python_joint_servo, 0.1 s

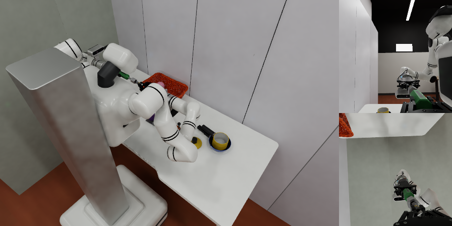R joints 5 106 -103 -101 -68 -71 -83, 218 50 321, 1 100 -3, -100 1 1, 12. L joints -17 -75 -44 -39 6 -113 134, 218 195 325, 0 -99 11, -100 0 -1, 28. Camera -392 -618 1027, 55 43 -72, 62 -79 0
right.servo_j([0.090, 1.849, -1.791, -1.759, -1.180, -1.232, -1.444])
right.gripper.move(0.012)
left.servo_j([-0.290, -1.304, -0.762, -0.686, 0.113, -1.981, 2.336])
left.gripper.move(0.028)

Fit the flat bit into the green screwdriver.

right.servo_j([0.103, 1.872, -1.813, -1.763, -1.206, -1.206, -1.430])
right.gripper.move(0.000)
left.servo_j([-0.290, -1.304, -0.763, -0.685, 0.113, -1.981, 2.336])
left.gripper.move(0.001)
